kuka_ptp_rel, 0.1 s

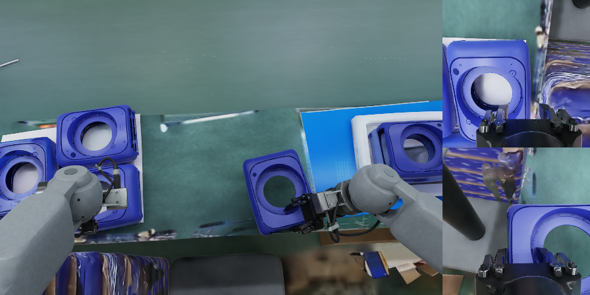R joints -112 -10 75 125 36 -22 -65, 284 -172 86, -9 45 -89, 98 20 0, 47. L joints 73 72 -26 -125 -68 19 42, 314 337 136, 0 22 -97, -100 -9 -2, 48. Camera 182 14 1045, 32 -2 -95, -5 -100 0

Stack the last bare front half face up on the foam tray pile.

R: PTP_REL {A1 2.00, A2 0.39, A3 1.42, A4 -1.95, A5 1.98, A6 -1.26, A7 -3.79}
R: GRIP(3.3)
L: GRIP(48.4)
